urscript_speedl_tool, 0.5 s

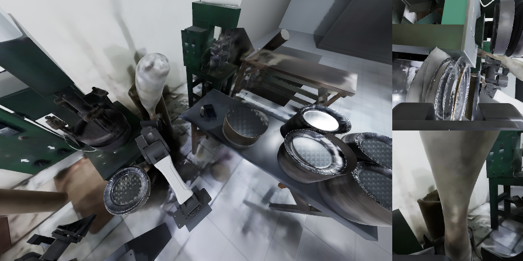R -322 644 517, -17 -3 99, 97 16 17, 74. L -501 677 -45, 19 29 94, 7 -96 29, 16. Camera 674, 0 82 57, 100 0 0

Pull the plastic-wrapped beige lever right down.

speedl(in_tool([0.000, 0.000, 0.000, 0.00, 0.00, 0.00]), a=5) # right
rq_move(0) # right
speedl(in_tool([0.024, 0.012, -0.041, 0.00, -0.13, 0.02]), a=5) # left
rq_move(156) # left
